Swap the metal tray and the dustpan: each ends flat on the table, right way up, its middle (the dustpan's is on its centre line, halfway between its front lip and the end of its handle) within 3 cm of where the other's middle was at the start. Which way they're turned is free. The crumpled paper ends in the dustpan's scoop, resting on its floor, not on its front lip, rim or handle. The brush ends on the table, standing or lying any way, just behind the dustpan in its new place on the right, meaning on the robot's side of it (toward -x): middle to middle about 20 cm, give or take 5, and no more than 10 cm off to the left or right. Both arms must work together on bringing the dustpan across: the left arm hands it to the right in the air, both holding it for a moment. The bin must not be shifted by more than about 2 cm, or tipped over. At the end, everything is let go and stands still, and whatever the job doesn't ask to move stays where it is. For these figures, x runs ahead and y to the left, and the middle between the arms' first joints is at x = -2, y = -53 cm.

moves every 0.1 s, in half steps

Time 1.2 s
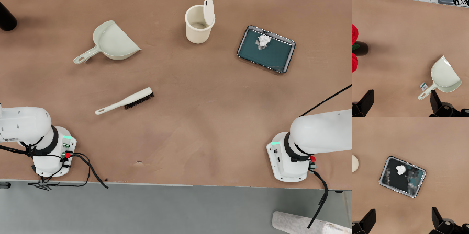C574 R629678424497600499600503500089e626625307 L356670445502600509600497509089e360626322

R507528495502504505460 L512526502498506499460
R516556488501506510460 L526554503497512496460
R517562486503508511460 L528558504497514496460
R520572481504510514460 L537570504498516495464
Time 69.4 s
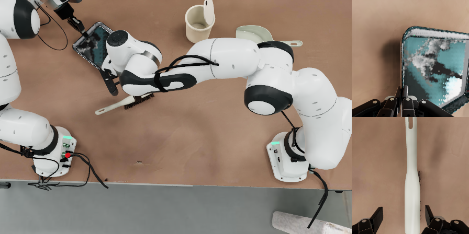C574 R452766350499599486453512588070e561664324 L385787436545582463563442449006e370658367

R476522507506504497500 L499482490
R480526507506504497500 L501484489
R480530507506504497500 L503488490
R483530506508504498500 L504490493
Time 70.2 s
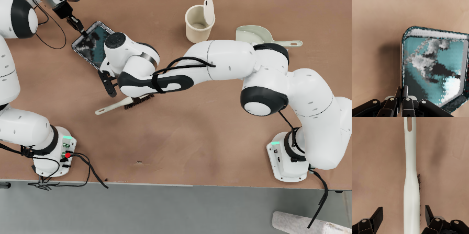C574 R450768350500599486453512588070e559667325 L385785436546580462562440449006e369657366

R487514511508504498500 L498502495
R489514508505502498500 L500502496
R493510505
R497506505
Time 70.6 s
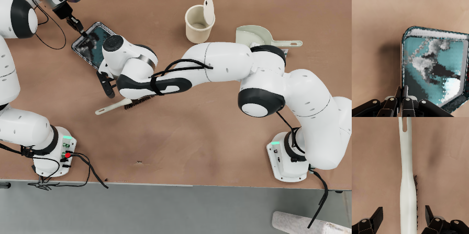C574 R448770351500599489454510588070e558669324 L385785435546580462562440449006e369657366

R500500504
R503498504
R504496502
hold
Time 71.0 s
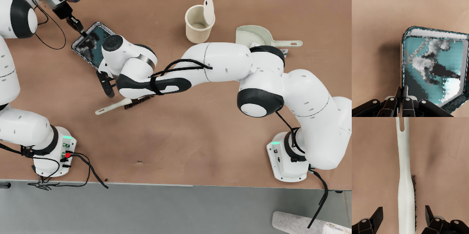C574 R448770351500599489455510589070e558669325 L385785435546580462562440449006e369657366

hold
hold
hold
hold
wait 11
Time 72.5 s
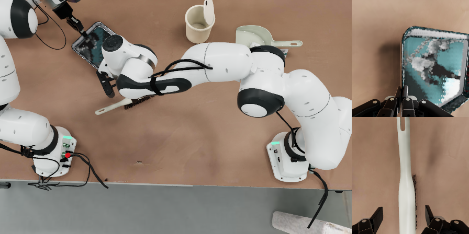C574 R449770351501599489455510589070e558669324 L385785435546580462562440449006e369657366

hold
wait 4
R496506500
R496512500
R496516500
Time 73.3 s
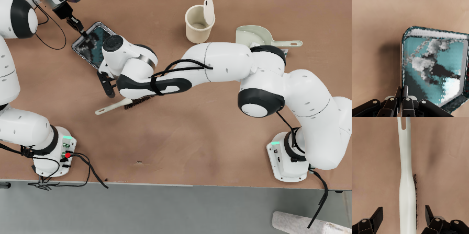C574 R449770351501599489455510588070e558669324 L385785435546580462562440449006e369657366

R494520499
R491524500
R489524499
R487528499
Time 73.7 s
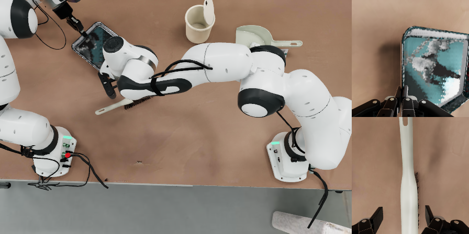C574 R450772350502599489455511588070e558669324 L385785435546580462562440449006e369657366

R484530500
R481532501502502505500
R480532503 L500502500
R481534501 L500504500
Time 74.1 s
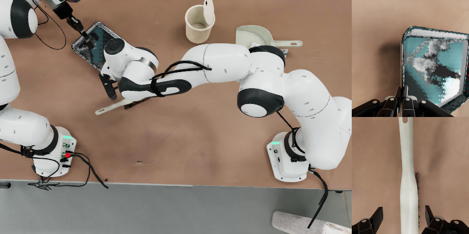C574 R450774350502599489455511588070e558669324 L385785435546580462562440449006e369657366

R481530501 L500504500
R479532500 L499510502
R479532500 L499516502
R479530500 L499518502
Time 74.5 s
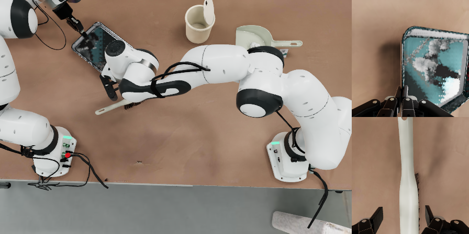C574 R450777350502599489455511588070e558670325 L385786435546580462562441449006e369657366

R479532500 L499522502
R481532501 L501526503
R481532501 L503526504
R481530501 L504526505
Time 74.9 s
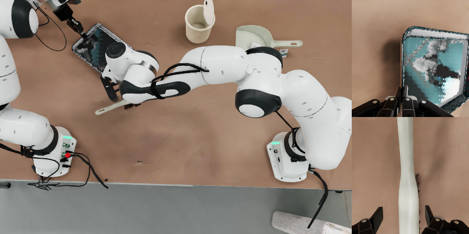C574 R450779350502599489455511588070e557671325 L384788434545581462563441450006e369658367

R481528501 L504526505
R481526501 L505524507
R481522501 L507526508
R480520503 L507528508
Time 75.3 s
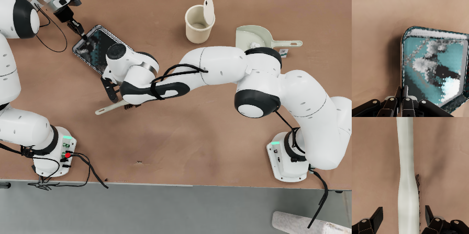C574 R450781350502599489455511588070e557672325 L384791434545581462564441450006e369659367

R480516503 L507526508
R480516503 L506522510503504495494
R480514503 L506518510503504495494
R480514503 L505516512503504495494
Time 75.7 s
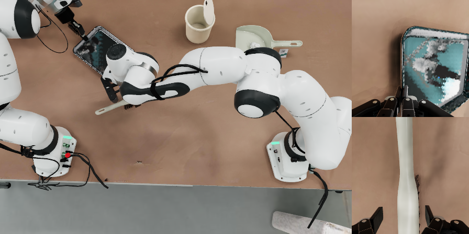C574 R450781350501599489455510588070e557672325 L384792433545581462564441451006e370660368

R483514502 L505514512502504496494
R487510502 L505514512502504496494
R489504503 L505514512502504496494
R493500505 L502514513502504496494
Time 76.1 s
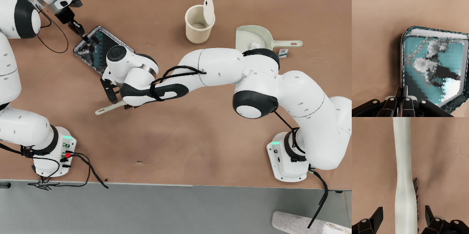C574 R448783350500599489454509589070e556674325 L384792434545581462563441450006e370660368

R495498504 L503514511
L501510510
L499508506
R500500500 L500500500
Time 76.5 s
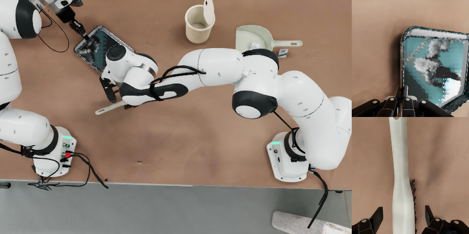C574 R447783350499599489455509589070e556674325 L385793435545580462562441449006e370661369

L500500500
hold
hold
hold
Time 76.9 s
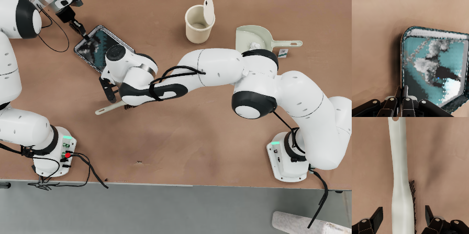C574 R447783350499599489455509589070e555675325 L385793435546580462562440449006e369661369

R504500500
R504498500
R504498500500500500460 L499500497500500500522
R502498501500500500460 L498498499500500500522
R502500501500500500460 L498498499500500500521
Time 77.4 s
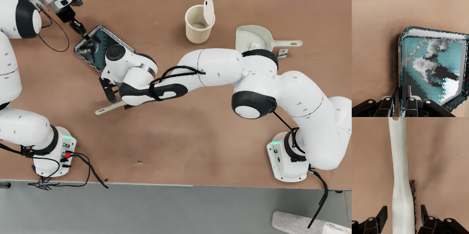C574 R447783350499599489455509589053e555675325 L386792435546579461561439449021e369661369

R502500501500500500460 L494500503501500503512
R502498501500500500460 L486500504
R502500501500500500462 L483494506
R511468501500500500465 L470468518
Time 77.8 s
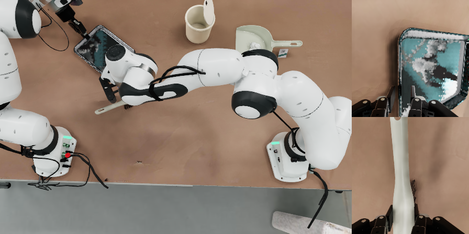C574 R447783350499599489455509589035e556674325 L385791436547579461561439449028e369661369

R517438502500500500465 L457440529
R546436507500500500465 L457414529
R578440509 L459396521
R603456509 L466390511
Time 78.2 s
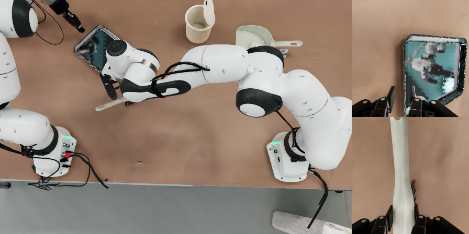C574 R451777352500600490456509589035e558669325 L381782441548580463560439448028e367660368

R618472506 L474390502496500507500
R620482502499494502490 L480394496496500507500
R620486498498494504490 L482400492496498507500
R620486493497494505490 L483424489496498507500
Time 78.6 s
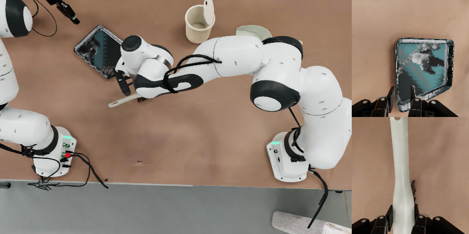C574 R465776356502600491456509590035e566658326 L379770444548579463560439447028e365656366

R620486493497494505490 L484444487496498507500
R619484491496494507490 L488462484496498507500
R619484491496494507490 L489474483495498509500
R618482490496496507490 L489478483495500509500
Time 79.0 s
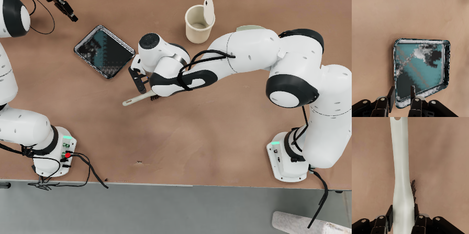C574 R480776358502600491455509589035e574649325 L378766444548580463560440447028e365655365

R615482490496496507490 L489478483495500509500
R615484490496496507490 L491478484496500507500
R614484492496496507490 L493478484496498507500
R614486492496496507490 L493480487497498505500
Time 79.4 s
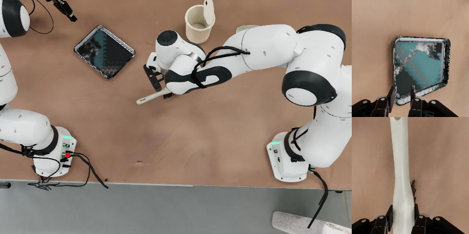C574 R495775360503599490455510589035e582642324 L377765443547580462561440448028e365654364

R613486494498496508490 L497484489
R613486494498496508490 L499492490
R610486495499496506490 L500500491
R610486495501496507490 L501504494
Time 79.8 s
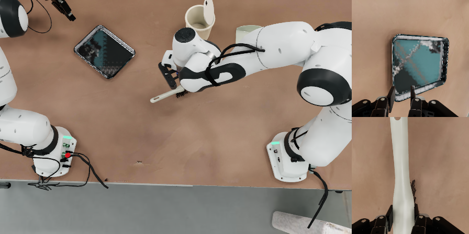C574 R510775362503599489454511588035e590637321 L377763442546580462562440449028e365653363

R609486496501496507490 L502506496
R611486497501498507490 L500504500
R613486498501498507490 L501502503
R612488500501498507490 L500502504
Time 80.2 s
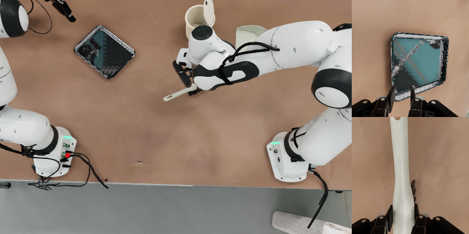C574 R525774364504599489454511588035e597633318 L377763441546580461562440449028e365652363

R612488500501496507490 L499502506
R610490499501496507490 L499502506
R610490499501496510490 L500502504
R608490498502498508490 L500502504
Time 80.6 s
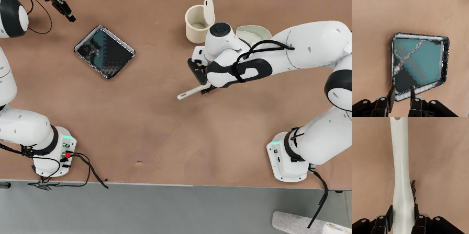C574 R540774366504599488453512587035e604629315 L377764441546580462562440449028e365652363

R608490498502498508490
R608490498502498508490
R606490499502496508490
R606492499502496508490
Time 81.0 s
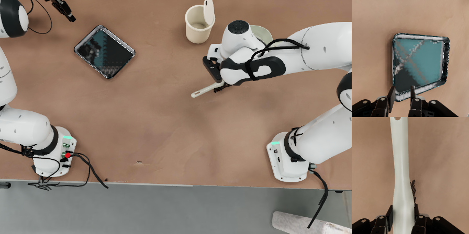C574 R555773368503599488452512587035e610627311 L377764442546580462562441449028e365652363

R606492499502498508490
R605492501502498508490
R605494501503498506490
R605494501503496506490
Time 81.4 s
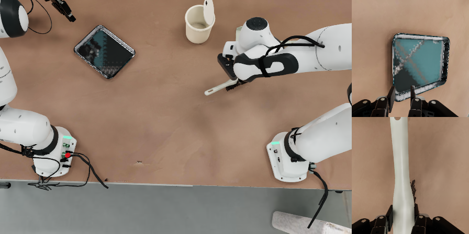C574 R569773370503599487453513587035e616625308 L377764442546580462562441449028e365652363

R605494501504496505490
R606496502504494505490
R606496502506494506490
R605496501506494506490
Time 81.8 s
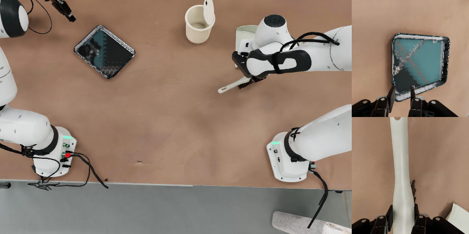C574 R584773373502599487452513587035e620625305 L377764442546580462562441449028e365652363

R603496500506494506490
R603496500504494505490
R600496500504494505490
R600498500504494505490
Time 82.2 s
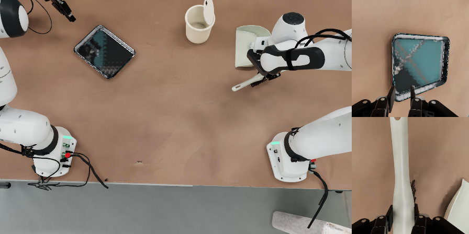C574 R599772375502599487452512587035e624624302 L377764442546580462562441449028e365652363

R599498498504494505490e519498465
R595498498504494505490e516498468
R568498492505494503490
R555506491504494502490
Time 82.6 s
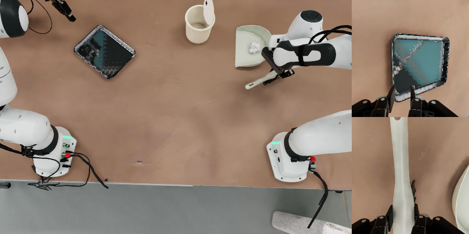C574 R613772377501599487452512587035e626624301 L377764442546580462562440449028e365652363

R544512490504494502490
R544516490504494502490
R543520492504494502490
R538520493504496502490
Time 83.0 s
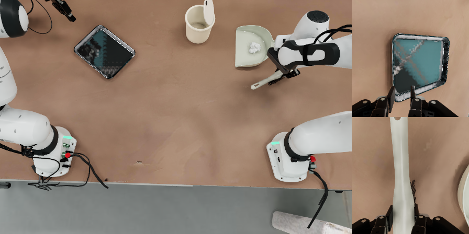C574 R619772377502599488451512586035e627624301 L377764442546580462562440449028e365652363

R531520494504496502490
R522520494504494502490
R516524493503494504490
R509528491503494504490
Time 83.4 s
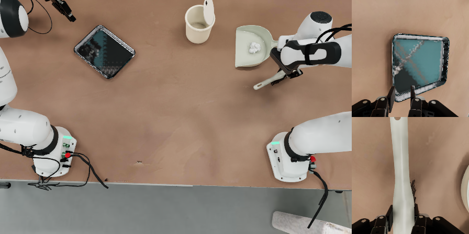C574 R622774378502599488451512586035e627624302 L377764442546580462562440449028e365652363

R505530491503496504490
R503532490
R503526490
R501522489
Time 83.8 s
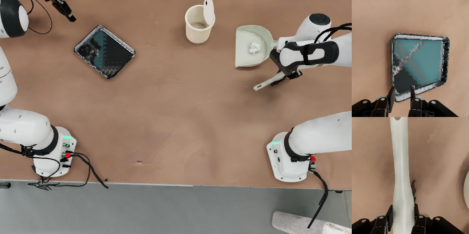C574 R622776378502599488451512586035e627625305 L377764442546580462562440449028e365652363

R500516491
R500512491503496504490
R500510491504496505490
R500510491504496505490
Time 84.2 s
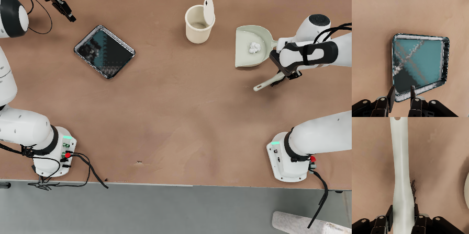C574 R623777378502599488450511586035e627625305 L377764442546580462562440449028e365652363

R500510491
R499506493
R497502496
hold
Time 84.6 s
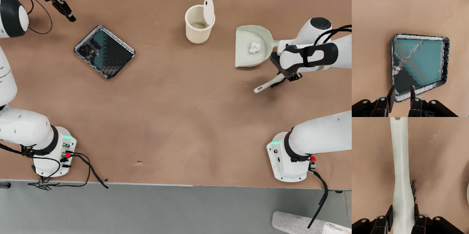C574 R623778377501599489449510585035e627625305 L377764442546580462562440449028e365652363

hold
hold
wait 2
R498504499
R498510499
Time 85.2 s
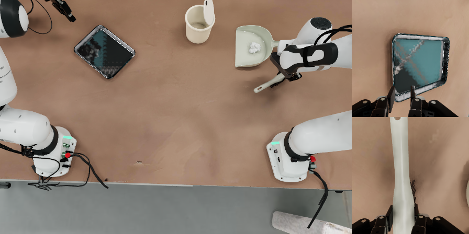C574 R623778377500599490449509585035e627625305 L377764442546580462562440449028e365652363

R498512499
R500518500
R500522500
R500524500
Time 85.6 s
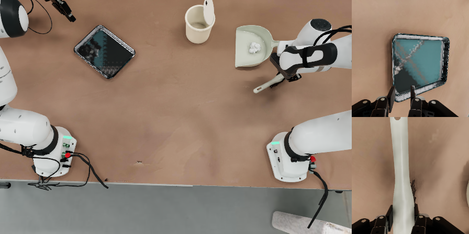C574 R623780377500600490449508586035e626625306 L377764442546580462562440449028e365652363

R500526500
R500528500
R500526500
R500522500
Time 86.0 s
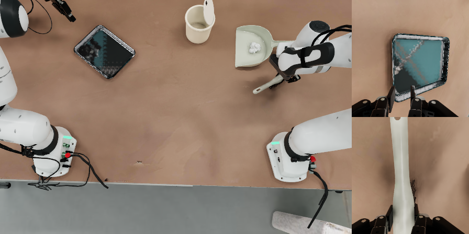C574 R623782376500600490449509586035e626625309 L377764442546580462562440449028e365652363

R497518501
R497512501
R497510501
R496508503
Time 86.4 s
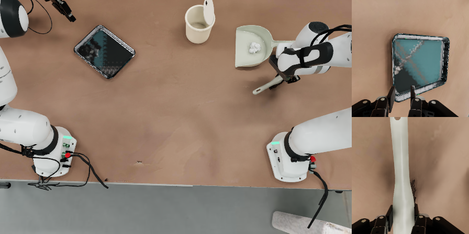C574 R623783376500599490449509586035e625625311 L377764442546580462562440449028e365652363

R496508503
R496506503
R500500500
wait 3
R500500500500500500533
R500500500500500500533
R500498500500500500533
